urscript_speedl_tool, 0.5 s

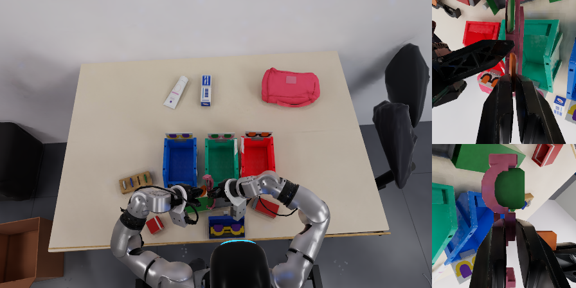R -17 893 227, -69 72 5, -60 -54 -59, 9. L -50 856 225, 59 73 36, -80 48 35, 4. Camera 1035, 0 91 41, 100 0 0

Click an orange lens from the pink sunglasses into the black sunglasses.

speedl(in_tool([-0.001, -0.002, -0.001, 0.00, 0.00, 0.00]), a=5) # right
rq_move(255) # right
speedl(in_tool([0.001, 0.000, -0.003, 0.00, 0.00, 0.00]), a=5) # left
rq_move(255) # left
